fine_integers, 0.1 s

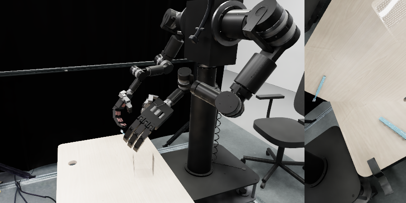R 433 -282 141, 52 80 -29, -10 -28 -95, 95, tips -34 87 165, 15 188 209, 10 214 186, 11 234 156. L 456 116 257, 78 -61 -12, -24 -47 85, 117, tips -34 -91 165, 54 -217 211, 49 -244 186, 47 -262 154. Camera 787 1213 804, -31 -89 -34, -94 33 0
43298,-28224,14133,-18301,4732,-4454,9485,-3399,8695,16497,1484,18814,20937,978,21443,18592,1138,23352,15560,45571,11645,25661,17844,3235,10683,11721,-3376,-9085,16457,5365,-21746,21128,4885,-24440,18638,4743,-26215,15375

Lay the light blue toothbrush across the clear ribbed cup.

43886,-29030,13534,-18213,5282,-4725,8498,-3268,8778,16433,162,17853,20125,-402,20413,17804,-190,22320,14848,45626,12225,25609,18045,2563,10438,11731,-3381,-9069,16486,5339,-21819,21192,4895,-24446,18642,4742,-26221,15380
